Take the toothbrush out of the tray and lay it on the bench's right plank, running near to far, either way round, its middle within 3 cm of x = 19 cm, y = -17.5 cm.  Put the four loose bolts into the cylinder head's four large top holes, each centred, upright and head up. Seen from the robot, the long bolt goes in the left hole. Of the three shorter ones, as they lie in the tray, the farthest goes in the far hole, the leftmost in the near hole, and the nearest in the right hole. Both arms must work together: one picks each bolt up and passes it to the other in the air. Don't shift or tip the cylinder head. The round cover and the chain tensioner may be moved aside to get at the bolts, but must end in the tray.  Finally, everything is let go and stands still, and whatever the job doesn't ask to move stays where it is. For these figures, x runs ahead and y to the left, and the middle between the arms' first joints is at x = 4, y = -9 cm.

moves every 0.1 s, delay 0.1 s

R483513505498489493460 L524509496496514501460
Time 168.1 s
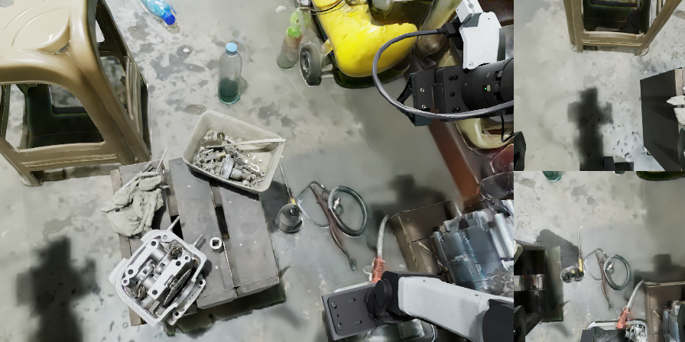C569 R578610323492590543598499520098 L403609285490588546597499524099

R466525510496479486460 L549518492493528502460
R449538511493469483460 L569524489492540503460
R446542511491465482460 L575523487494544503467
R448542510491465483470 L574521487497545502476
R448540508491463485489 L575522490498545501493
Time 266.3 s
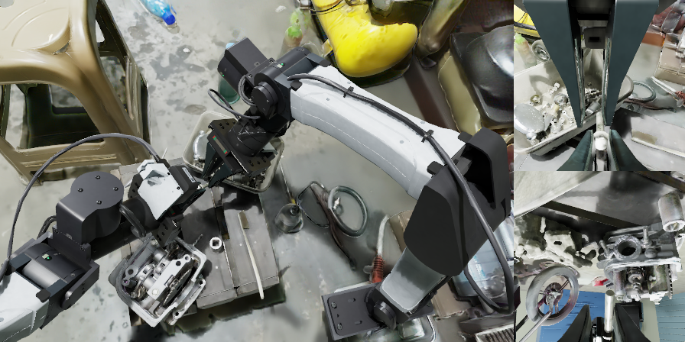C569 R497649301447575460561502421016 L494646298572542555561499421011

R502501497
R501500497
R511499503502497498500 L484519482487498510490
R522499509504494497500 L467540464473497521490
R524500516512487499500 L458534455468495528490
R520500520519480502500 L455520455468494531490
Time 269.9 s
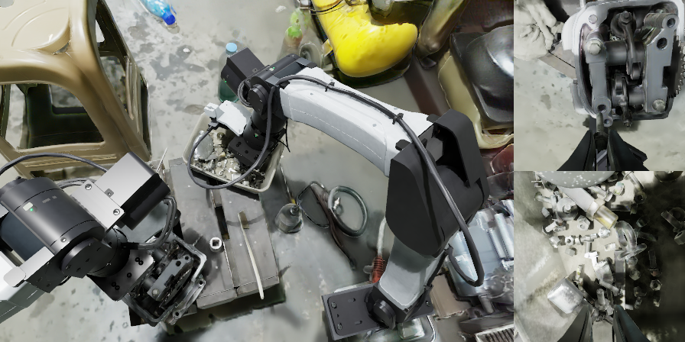C569 R514669319483598489555519581016 L469644267503600502577499437011

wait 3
L502502500
L502504499499501500491
L502505499498501501490
L501506499498501502490
L501506499
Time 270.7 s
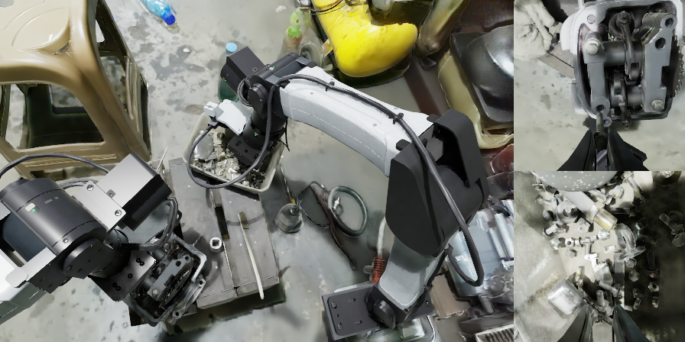C569 R514669319483598489555519581016 L469645266502600501577499436011

L500504499
L500503500
L499503499
L499503499
L499503499
L499503499
L499503499
L498503499
L498503499
L499502499
hold
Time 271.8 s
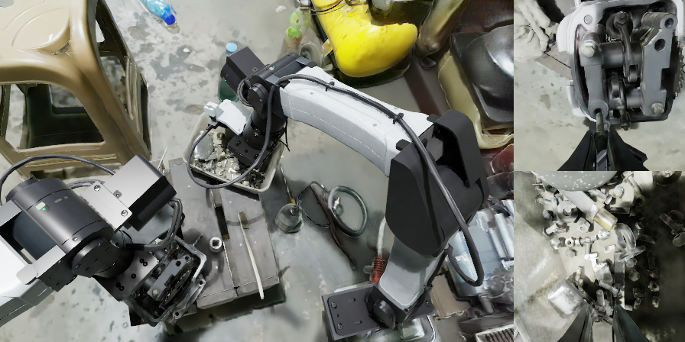C569 R514669319483598489555519581016 L470646266501600500577499436011

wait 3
L499501500
L499501500499499500491
L499502500
L499503500498499501491
L499503500
L499503500
L499502500
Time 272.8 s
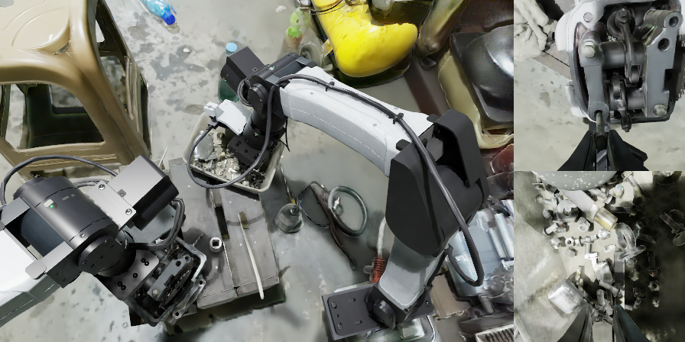C569 R514669319483598489555519581016 L470647266500600499577499436011

L499503500498499501491
L499504500
L498504500
L500505501498499501491
L501507502497500502491
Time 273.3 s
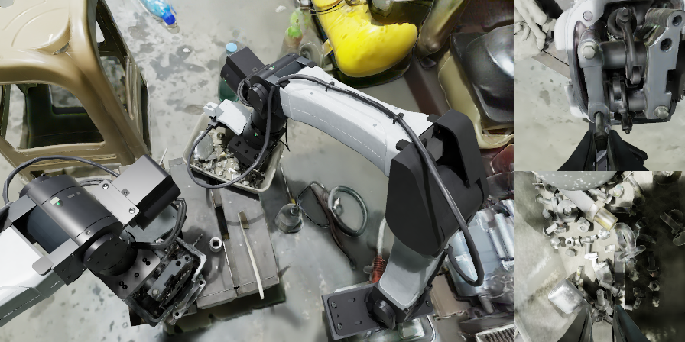C569 R514669319483598489555519581016 L470648266499600498577499436011

L502508503496500503491
L502508503496499502491
L500508502497499502491
L500508502
L501508501
L500508501
L500508502
L500508502
L500508502
L501500501
L501492500499500500491
L500490500501500498491
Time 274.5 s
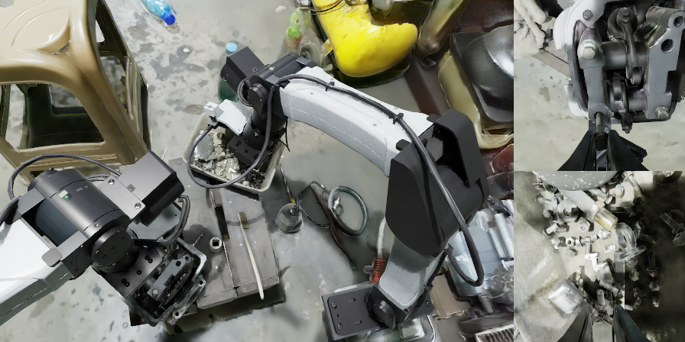C569 R514669319483598489555519581016 L470648267497600495577499436011

L498488500503499495491
L496486500504499493491
L494484499504499491491
L495489499503499493491
L498495498501500495491
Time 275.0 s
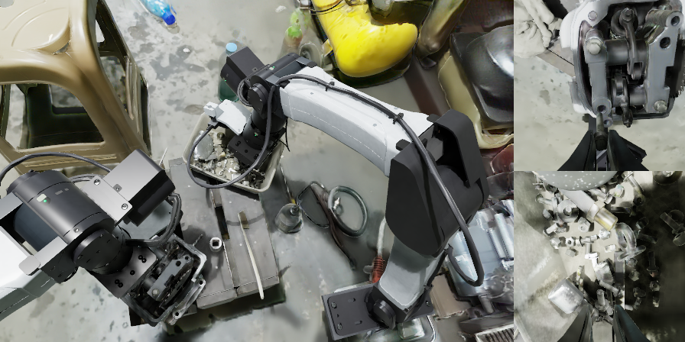C569 R514669319483598489555519581016 L468644267502600499578498438011

L501498498500501496491
L501498499500501497491
L501497499500501497491
L501496500501501497491
L501497500501501497491
L501497500
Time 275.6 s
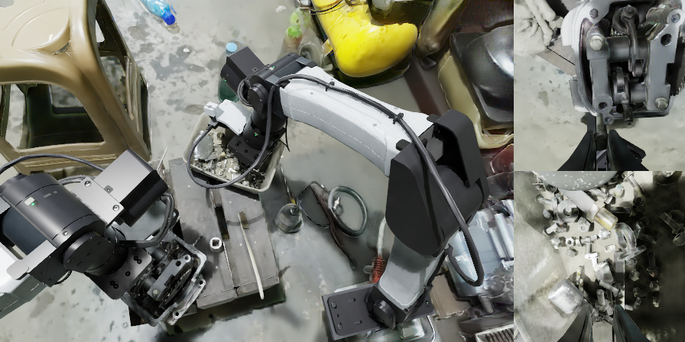C569 R514669319483598489555519581016 L468645266503600499578497437011

L500497499
hold
hold
hold
hold
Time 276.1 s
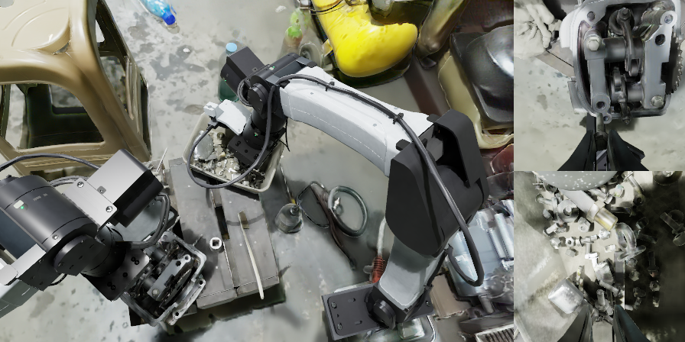C569 R514669319483598489555519581016 L468644266505600500577496437011

L500503499499500501491
L500505499498500501491
L500506498497500502491
L501506499497501502491
L501506499498501502491
L501505499
L501504499
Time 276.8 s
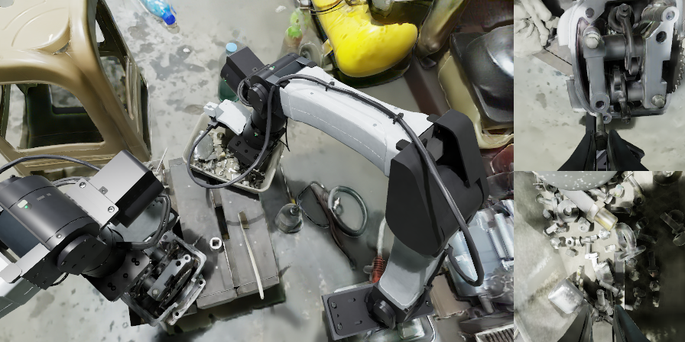C569 R514669319483598489555519581016 L468645266504600498577496437011

L501504500
L501504500
L501503500
L500502500
hold
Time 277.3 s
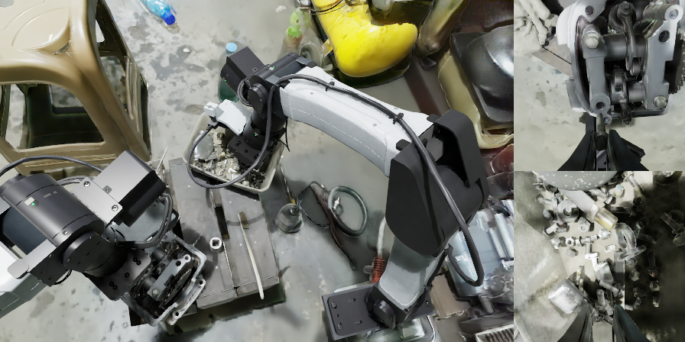C569 R514669319483598489555519581016 L468646266503600497577496437011

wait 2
L502501502
L504502504499500501491
L503502503
L503501503499500501491
L503498503
L503498503
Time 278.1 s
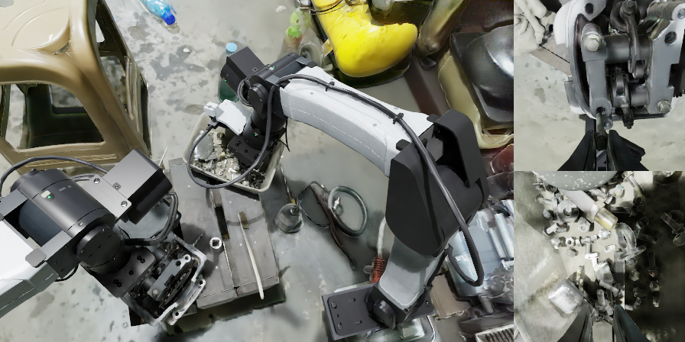C569 R514669319483598489555519581016 L468648266501600494577496437011

L502499502
L502499502500500500491
L502501502
L502502502499500501491
L503504503498500502491
L504506505497500502491
L505507506498500502491
L504507504
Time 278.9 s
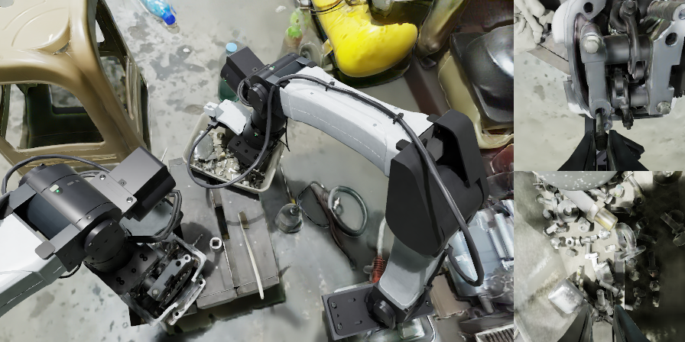C569 R514669319483598489555519581016 L469648266499600492578495437011

L503507504
L503507504
L503507504
L503507504
L503507504
L503507504
L503507504
L502499502
L501492500
L500490500502500499491
L500487501505500498491
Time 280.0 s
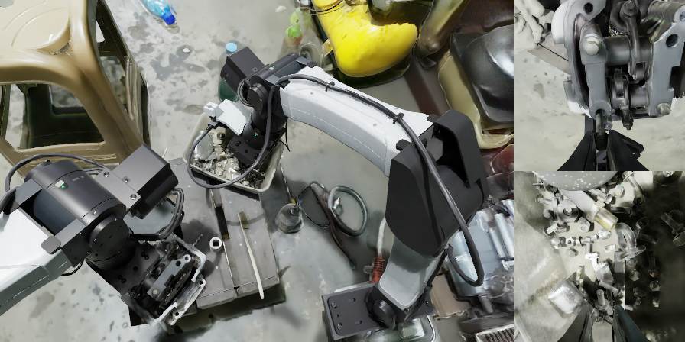C569 R514669319483598489555519581016 L469648266499600491578495437011

L499485500508500497491
L498483500511499496491
L498487500509499496491
L498494500506499498491
L499499501503499500491
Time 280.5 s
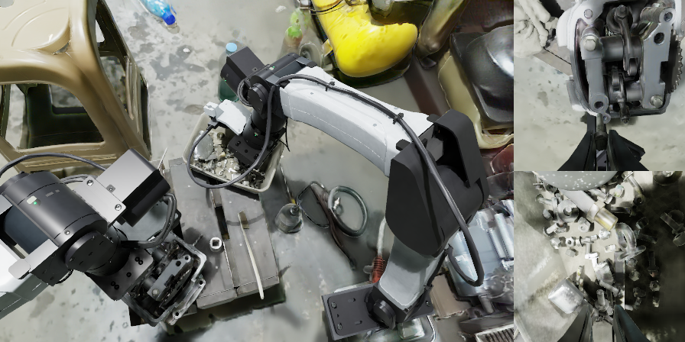C569 R514669319483598489555519581016 L469644266503600498577497436011

hold
L499498501
L499498501
L499498501
L499498501
L500498500
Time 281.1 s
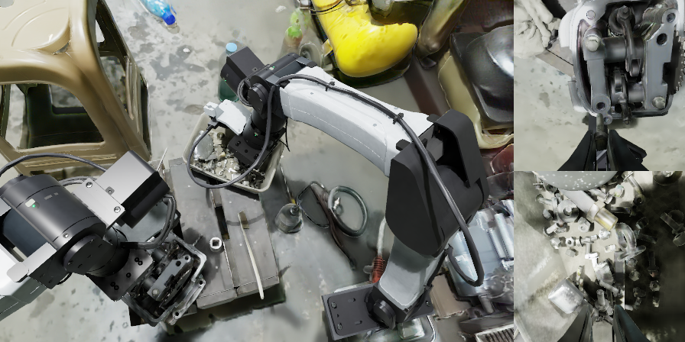C569 R514669319483598489555519581016 L469644266502600500577498436011

L500498500
hold
hold
hold
hold
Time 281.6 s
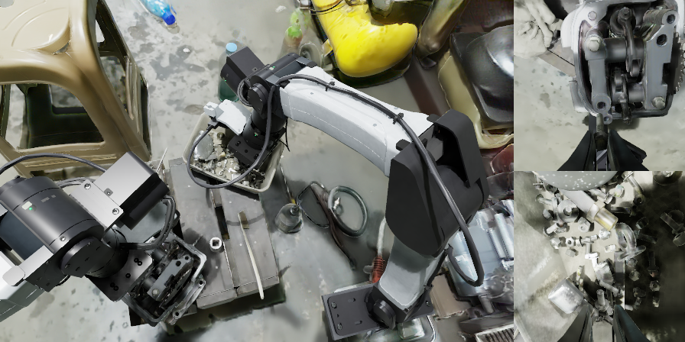C569 R514669319483598489555519581016 L469644266502600500577499437011

hold
L501504501498500501491
L503508502497500502491
L503508503497500502491
L503508502497500502491
L502507502497500502491
L502506501497500502491
L502506501497500502491
L501506500497500502491
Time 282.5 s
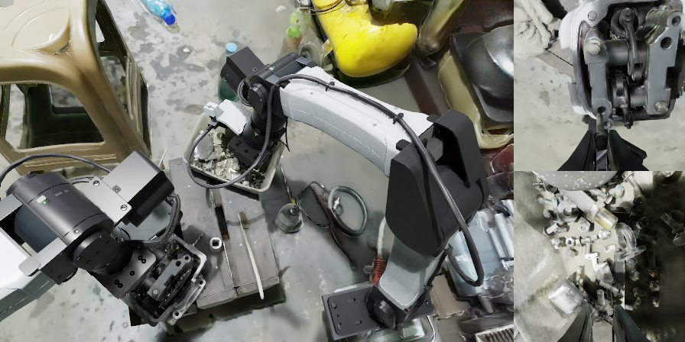C569 R514669319483598489555519581016 L469646267500600498577499437011

L501505500497500502491
L501506500497500502491
L501508500497500502491
L502509501496500503491
L503510502496500503491
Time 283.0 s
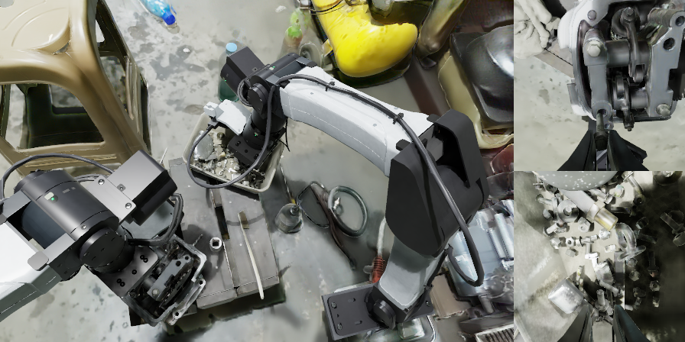C569 R514669319483598489555519581016 L469647267499600497578499437011

L504510503495500503491
L503508503496500502491
L503508503497500502491
L503508502497500502491
L503507502497500502491
